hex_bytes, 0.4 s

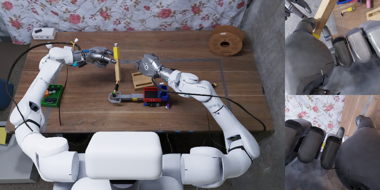R 19 951 714, 5 61 79, 81 43 -39, 30, tips -54 -143 235, -51 -181 235, -23 -145 131, -4 -146 130, 13 -153 123. L -131 967 743, 81 6 -58, 40 67 63, 14, tips -56 161 215, -58 184 215, -29 158 121, -10 158 117, 5 162 110. Camera 1252, 0 87 50, 100 0 0

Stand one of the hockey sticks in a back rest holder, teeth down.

7C28A272E85A5939E29397EB82A80A7F07DA80A8008008008008008008008008008946216AA98F559790FFF800800800800800800800800800800800800800800800
